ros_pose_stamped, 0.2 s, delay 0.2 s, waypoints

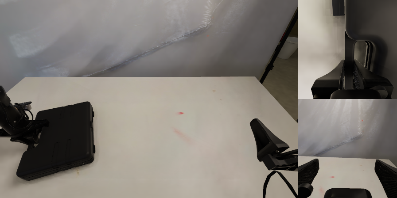R 199 -277 255, 99 11 2, 11 -99 -4, 100. L 301 421 34, -1 -1 -100, 29 -96 1, 12. Camera 18 -14 496, 73 2 -68, 0 -100 -2
right_pose: {position: {x: 0.1985, y: -0.2770, z: 0.2545}, orientation: {x: -0.698, y: -0.023, z: -0.714, w: 0.053}}
right_gripper: {position: 0.0996}
left_pose: {position: {x: 0.3010, y: 0.4212, z: 0.0339}, orientation: {x: 0.989, y: 0.149, z: -0.006, w: 0.006}}
left_gripper: {position: 0.0122}

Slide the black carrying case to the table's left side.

right_pose: {position: {x: 0.1985, y: -0.2770, z: 0.2546}, orientation: {x: -0.698, y: -0.023, z: -0.714, w: 0.053}}
left_pose: {position: {x: 0.3005, y: 0.4239, z: 0.0337}, orientation: {x: 0.989, y: 0.148, z: -0.008, w: 0.004}}
left_gripper: {position: 0.0249}
